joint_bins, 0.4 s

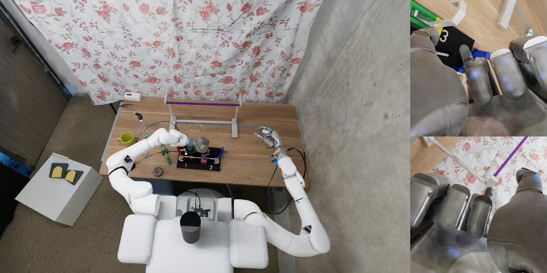R joints -113 -58 44 -126 49 -4 1, 488 -317 348, 42 86 -28, -82 49 30, 42, tips -65 -135 237, -61 -187 238, -29 -143 139, -8 -144 135, 11 -149 126. L joints 3 51 64 -111 91 -47 4, 493 11 137, 68 0 -73, -2 -100 -2, 34, tips -65 145 221, -65 191 223, -33 154 124, -12 156 120, 8 162 113. Camera -193 -43 1420, 51 2 -86, 5 -100 0

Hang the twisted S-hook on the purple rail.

128 128 128 128 128 128 128 120 128 128 128 128 128 128 128 128 128 128 128 128 128 128 128 128 126 130 132 132 129 131 88 128 128 128 128 128 128 128 128 128 128 128 128 128 128 128
